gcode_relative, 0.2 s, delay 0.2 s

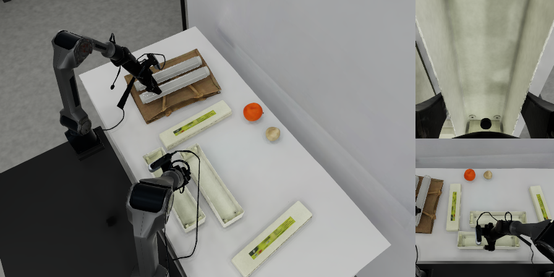R 201 -2 60, -1 38 -93, -100 -2 0, 82. L 351 410 106, 43 -18 -88, 9 98 -16, 59. Camera 85 -472 1157, 26 44 -86, 86 -52 0

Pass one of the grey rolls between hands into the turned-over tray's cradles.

T1 G91 G1 X-0.2 Y-0.3 Z-0.8 A0.0 B0.0 C0.0 S40.6
T2 G91 G1 X0.8 Y0.2 Z-7.5 A0.0 B0.0 C0.0 S57.7
